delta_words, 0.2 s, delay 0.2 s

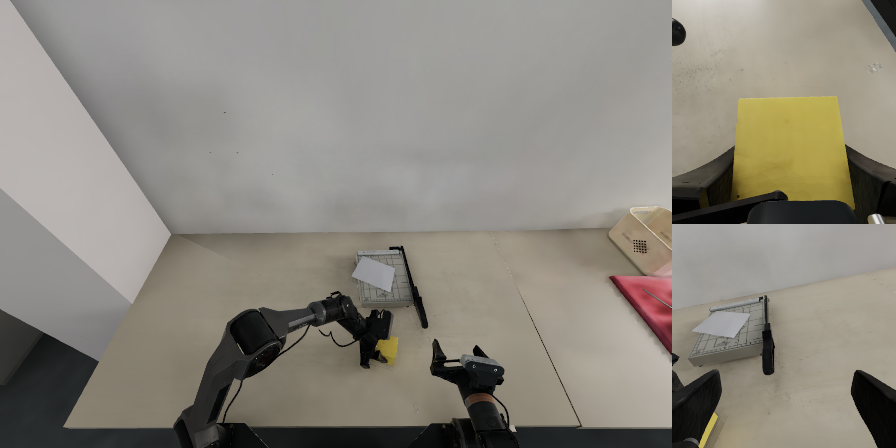R 285 738 263, 3 34 94, 98 17 -10, 99. L 118 849 303, 59 79 -19, -28 -2 -96, 57. Camera 863, -2 72 69, 100 3 0

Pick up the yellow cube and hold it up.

L left 5 up 77 away 28 tipnear 11 ccw 15 close 11
